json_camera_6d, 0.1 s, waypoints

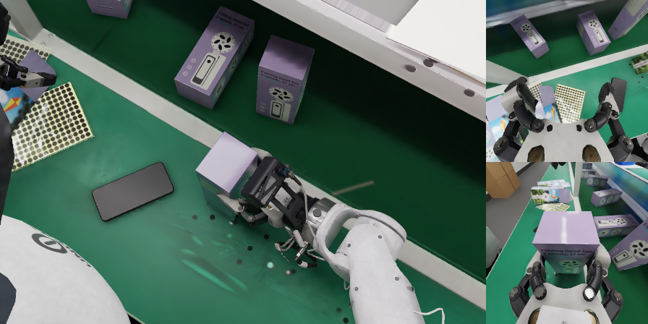R -12 21 846, -80 -44 41, 56 -79 25, 82. L -350 -184 863, 60 -32 73, 67 70 -25, 120. Camera 963, 0 -31 -95
{"right": {"position": [-0.012, 0.021, 0.846], "rotation": [-0.215, -0.434, -0.875, 0.562, -0.788, 0.252], "gripper": 0.082}, "left": {"position": [-0.350, -0.184, 0.863], "rotation": [0.429, -0.642, -0.635, 0.673, 0.696, -0.250], "gripper": 0.120}}

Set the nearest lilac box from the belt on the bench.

{"right": {"position": [-0.012, 0.023, 0.848], "rotation": [-0.214, -0.438, -0.873, 0.561, -0.787, 0.258], "gripper": 0.041}, "left": {"position": [-0.351, -0.184, 0.863], "rotation": [0.429, -0.642, -0.635, 0.673, 0.696, -0.250], "gripper": 0.120}}
